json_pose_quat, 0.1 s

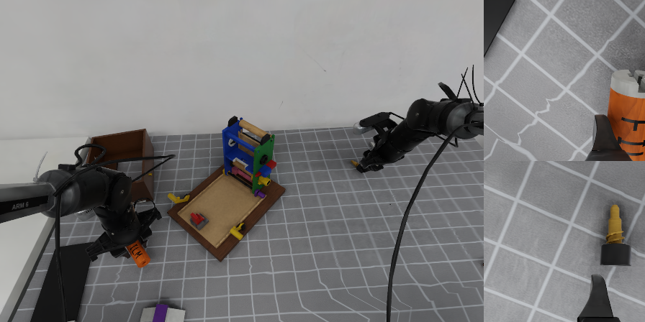R 469 -288 50, 27 10 -96, 42 -91 2, 42. L 253 285 48, -2 8 -100, 65 -76 -7, 28. Camera 11 38 597, 66 2 -75, 0 -100 -3
{"right": {"position": [0.469, -0.288, 0.050], "rotation": [0.020, -0.965, -0.216, -0.144], "gripper": 0.042}, "left": {"position": [0.253, 0.285, 0.048], "rotation": [0.042, -0.937, -0.347, -0.006], "gripper": 0.028}}

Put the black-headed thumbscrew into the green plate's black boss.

{"right": {"position": [0.471, -0.284, 0.046], "rotation": [0.018, -0.966, -0.214, -0.147]}, "left": {"position": [0.266, 0.281, 0.059], "rotation": [0.023, -0.934, -0.354, -0.031], "gripper": 0.000}}
